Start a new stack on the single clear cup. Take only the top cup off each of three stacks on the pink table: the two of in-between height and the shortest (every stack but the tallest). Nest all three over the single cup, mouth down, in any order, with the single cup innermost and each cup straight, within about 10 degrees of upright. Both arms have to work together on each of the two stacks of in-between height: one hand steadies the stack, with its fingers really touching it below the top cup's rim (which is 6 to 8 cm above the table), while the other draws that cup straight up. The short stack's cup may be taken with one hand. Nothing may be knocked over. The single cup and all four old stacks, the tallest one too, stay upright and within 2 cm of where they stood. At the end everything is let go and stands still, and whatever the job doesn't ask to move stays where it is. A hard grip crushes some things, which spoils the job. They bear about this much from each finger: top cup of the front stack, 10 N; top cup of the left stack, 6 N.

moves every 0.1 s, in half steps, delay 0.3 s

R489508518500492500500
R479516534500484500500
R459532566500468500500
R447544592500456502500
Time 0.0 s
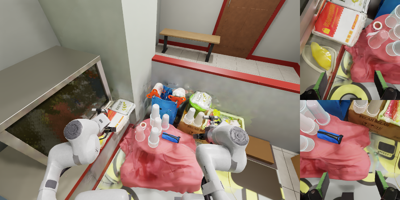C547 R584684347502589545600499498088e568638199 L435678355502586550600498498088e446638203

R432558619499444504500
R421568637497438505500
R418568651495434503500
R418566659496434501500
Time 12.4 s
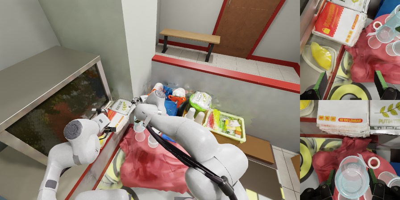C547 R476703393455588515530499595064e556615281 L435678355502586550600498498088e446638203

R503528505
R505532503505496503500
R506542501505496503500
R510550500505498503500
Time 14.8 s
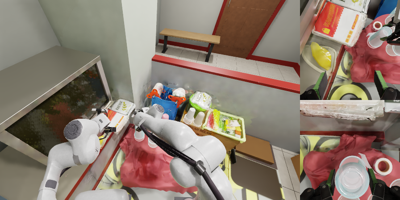C547 R476735394453587515530500595064e545621292 L435678355502586550600498498088e446638203

R501492494
R501492494
R501492494
R501496496
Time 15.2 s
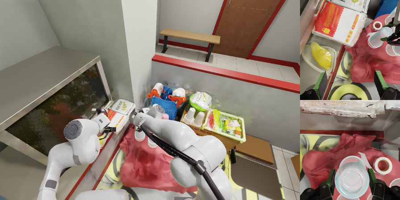C547 R477736394453587515530500595064e546621292 L435678355502586550600498498088e446638203

hold
hold
hold
hold
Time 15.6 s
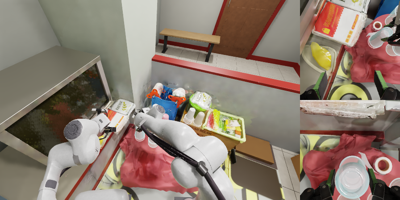C547 R477735394453587515530500595064e546621291 L435678355502586550600498498088e446638203

hold
R500502502500498500525
R500502502500498500525
R500502502500500500525
R500502502500500500512
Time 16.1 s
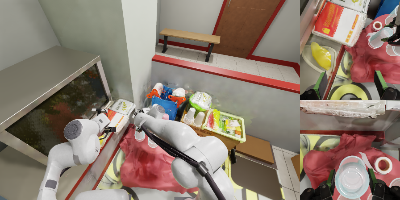C547 R477735393453587515530500596064e546621291 L435678355502586550600498498088e446638203

R500502502
R500502502
R500502502
R500502502
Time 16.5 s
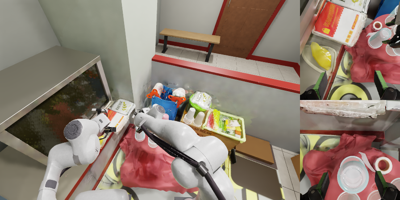C547 R477735393453587515529499596088e546621291 L435678355502586550600498498088e446638203

R500502500
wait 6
R500480502
R500460502
R507432496
R516406492
R541392475500502502500
R563388462499502504500
R592398444499502506500 L517508506500504500500
R612408429498502508500 L534516511500506500500
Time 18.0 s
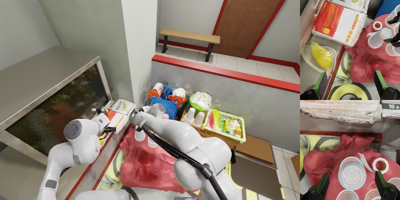C547 R478728394452586516528498596088e550619288 L435678355502586550600498498088e446638203

R629432420499502512500 L567530521500512502500
R638450416501500515500 L593540531500516502500
R642478415504498517500 L623554543498520500500
R639494419505500522500 L638562548496524499500
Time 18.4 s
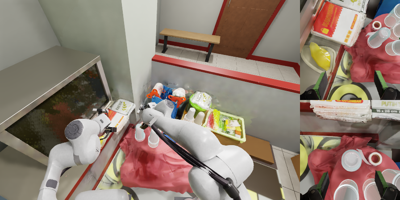C547 R489714390449584517529498596088e560614278 L437679355503586550600499496088e445638204

R621516427504500526500 L648568553496524499500
R603532435504500526500 L651570556494526499500
R579556447504500526500 L653572556494526499500
R561574459506500526500 L651572556494524499500
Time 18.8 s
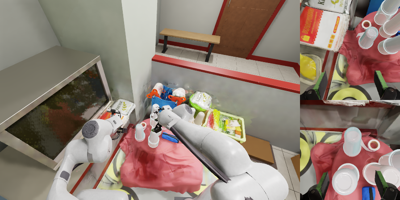C547 R510711381443580520529497596088e574611266 L454686360507586550599500485088e441634208

R546602470505500528500 L653568556494524499500
R536624480505500528500 L655564558494524499500
R531644491504500524500 L654562560494524499500
R530660503503500519500 L654562562492524498500
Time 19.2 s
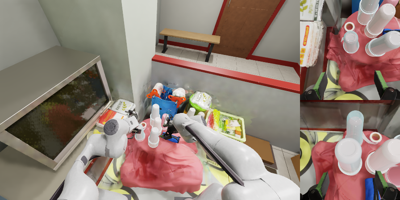C547 R524720374433571523530498595088e580612263 L475696366514587548596501471088e438624221

R524654510501498513500 L640558557492522498500
R521646515500498508500 L629552554494520499500
R517618523 L602542546496516499500
R515592524500500502500 L581530538496512499500
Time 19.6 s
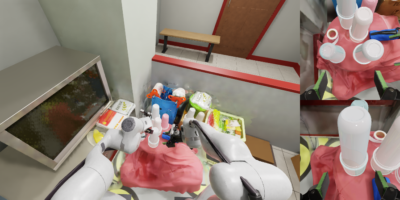C547 R529738369422557526530498595088e574613275 L496705372519588544591502458088e441615240

R511556523 L551516527499508498500
R507528522 L529504517
R505508520 L514498510
R504498517 L509494506
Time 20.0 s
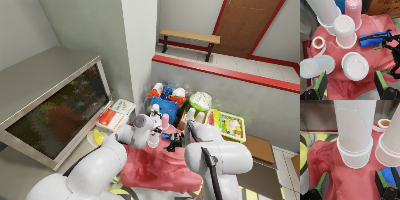C547 R531756369420555525530499595088e561618293 L511712377522589540587501451088e446611256

R502496515 L507494506
R503496513 L507494506
R502498511 L507496504
R502500507 L506498501
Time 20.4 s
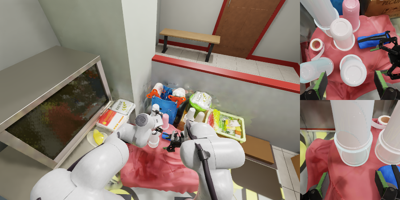C547 R531758370420555525529499596088e558621297 L513713379523589540587501450088e447611258

R501504504 L504500501
R502504500
R502506500
R502504500
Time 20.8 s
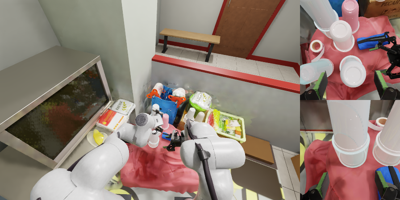C547 R531757371420554526530499595088e558621297 L513712379523588540586500449088e447611258

hold
hold
hold
hold
